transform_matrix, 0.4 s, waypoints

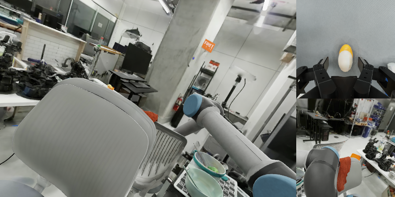R 692 -286 -161, 2 14 -99, -9 -99 -14, 60. Camera 305 605 520, 46 -85 -24, -75 -52 41
matrix: 0.996 -0.087 0.022 0.692 -0.089 -0.986 0.140 -0.286 0.010 -0.142 -0.990 -0.161; gripper: 0.060

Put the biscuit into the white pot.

matrix: 0.996 -0.087 0.023 0.691 -0.089 -0.986 0.140 -0.286 0.011 -0.142 -0.990 -0.136; gripper: 0.066
